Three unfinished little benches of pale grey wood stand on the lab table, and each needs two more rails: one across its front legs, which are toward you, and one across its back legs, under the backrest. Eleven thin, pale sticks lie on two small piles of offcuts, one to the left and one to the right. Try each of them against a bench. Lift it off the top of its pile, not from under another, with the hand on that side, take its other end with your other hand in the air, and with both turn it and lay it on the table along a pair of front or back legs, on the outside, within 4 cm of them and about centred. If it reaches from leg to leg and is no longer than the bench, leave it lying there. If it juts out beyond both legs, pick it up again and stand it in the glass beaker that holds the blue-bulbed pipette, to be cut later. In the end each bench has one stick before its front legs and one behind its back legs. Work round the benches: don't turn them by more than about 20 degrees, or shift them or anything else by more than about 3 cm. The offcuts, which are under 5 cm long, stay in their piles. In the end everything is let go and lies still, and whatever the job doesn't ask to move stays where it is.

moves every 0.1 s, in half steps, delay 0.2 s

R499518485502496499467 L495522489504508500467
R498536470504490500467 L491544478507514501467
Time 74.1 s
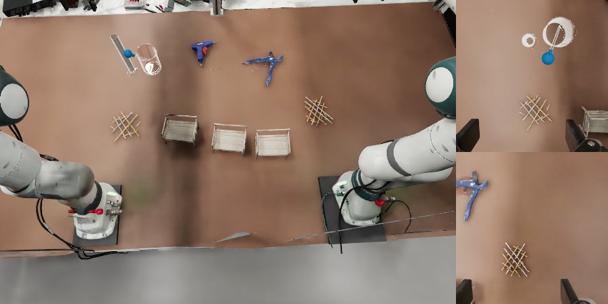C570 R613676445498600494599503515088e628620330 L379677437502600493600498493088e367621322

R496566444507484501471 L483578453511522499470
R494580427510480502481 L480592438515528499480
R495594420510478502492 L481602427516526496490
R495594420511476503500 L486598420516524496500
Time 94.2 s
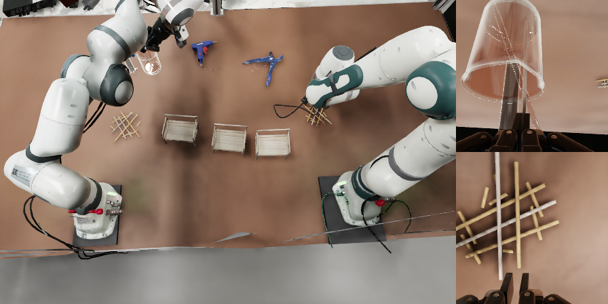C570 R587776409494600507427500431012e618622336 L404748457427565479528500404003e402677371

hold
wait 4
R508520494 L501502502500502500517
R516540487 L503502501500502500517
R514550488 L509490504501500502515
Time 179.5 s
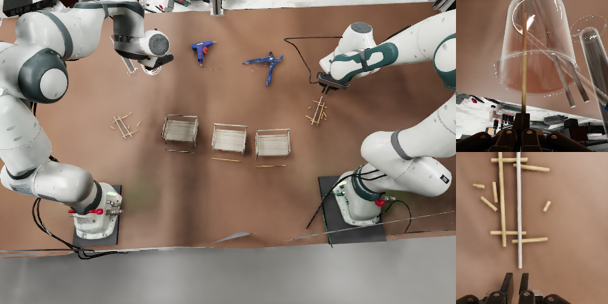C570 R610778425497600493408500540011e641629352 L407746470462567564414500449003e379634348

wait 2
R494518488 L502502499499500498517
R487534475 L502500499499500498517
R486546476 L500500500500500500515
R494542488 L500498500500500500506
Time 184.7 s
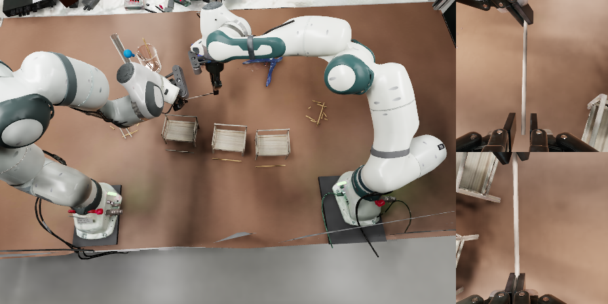C570 R485759411500594467475532591004e585667374 L453759403537589526527517405013e383623323

L500500500500500500487
L500500500500500500487
R483518488497510499497 L480518501496510497490
R467536479493520499497 L461536502492520497500
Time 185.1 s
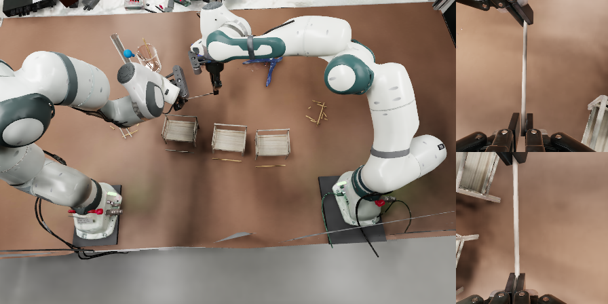C570 R485759411501594467475532591004e585668374 L453759403536589526527517405003e383623325

R444558470487528497497 L439558504485530497500
R439566468485534497497 L435564509483536497500
R442560469486532498497 L440560506486532498497
R452552473489526501497 L451550505488526499497
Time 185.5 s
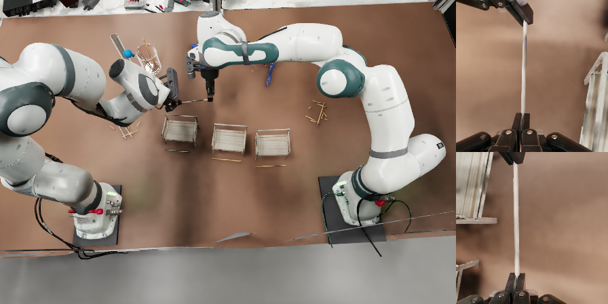C570 R475770405495591460494540591004e581675374 L442769403541590510507508401004e381625331

R465546466491520500497 L466546490491520500497
R467550458491516500497 L468552476491518500497
R479546455496510500497 L480550465496510500497
R490536458 L490540463
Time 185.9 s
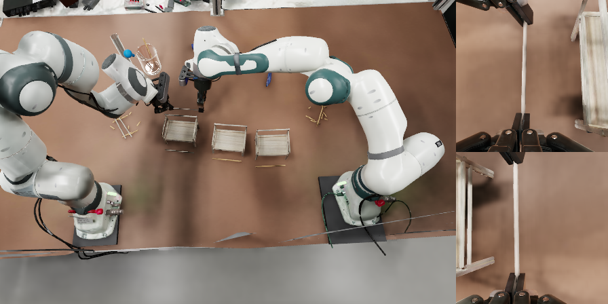C570 R467781397488588455509546588004e576683373 L433780401542591496491500400004e378629340

R500514473 L498520474
R498504487 L497510486
hold
hold
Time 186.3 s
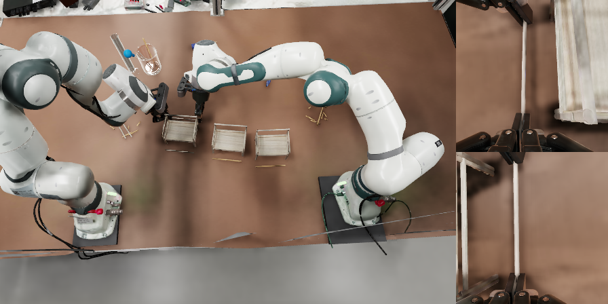C570 R465786391487588455510547588004e576684372 L432786395542591495489500401004e377631344

hold
hold
R500496500500500500514 L500502500500500500514
R500496500500500500508 L500502500500500500512
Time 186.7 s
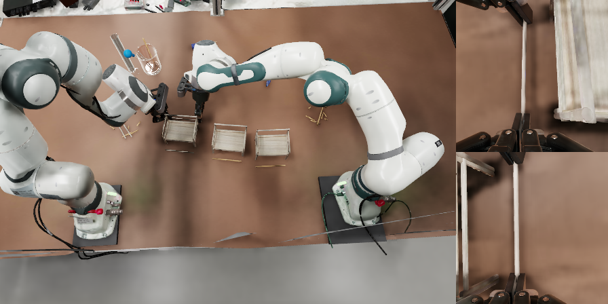C570 R465786391487588455510547588004e576684373 L432786395542590495489500401004e377631344

R503486505500500500506 L500502500500500500511
R507480510
R513452520
R517432529
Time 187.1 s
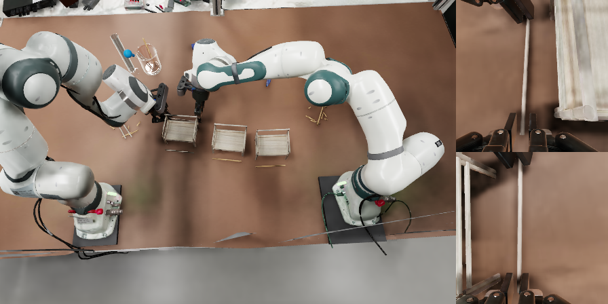C570 R465784392486588455510547588011e577682373 L432786395542591495489500401016e377631344

R529418530504500498500
R536418527506498499500
R533436512
R526454507502500499500
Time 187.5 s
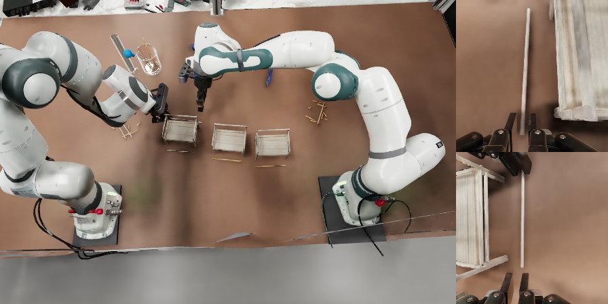C570 R471765400487590458510544589011e581673373 L432786395542591495489500401016e377631344

R513486503
hold
R498504496
hold
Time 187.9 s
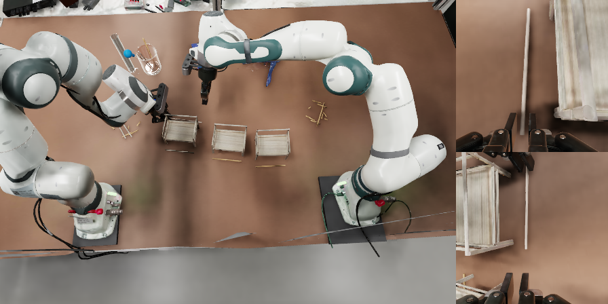C570 R474761400487590458510543590011e584668373 L432786395542591495489500401016e377631344

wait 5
R514500502503496501500 L503500501500504500500
R529502503504492503500 L505502502500508500500
R564502506506486504500 L504502503500506500500
R588504509507482505500
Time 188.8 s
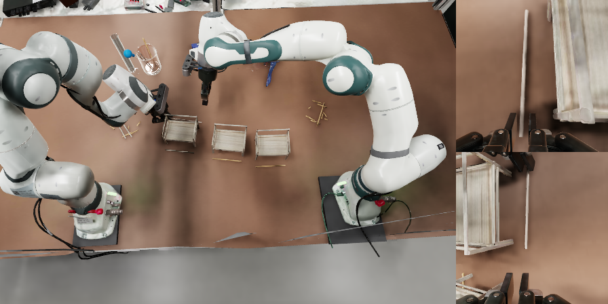C570 R476762401488590459507542590011e587665373 L433786395542590494486500401016e377631345

R608504510508476507500 L498502501501500502484
R616506508509472509500 L498502501501500502484
R619506509512472510500 L497490499501500502487
R617506510510474511500 L496480497
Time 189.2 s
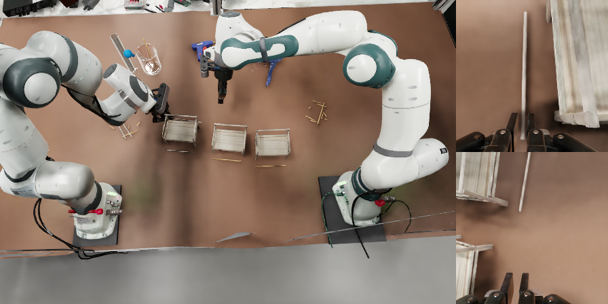C570 R497763404490592462490537592011e599654373 L433786395542590494486500401003e377631344

R616506508510472511500 L498472496
R616506508508472512500 L496470497
R616506508508472512500 L497474499
R616504508506472512500 L497476499
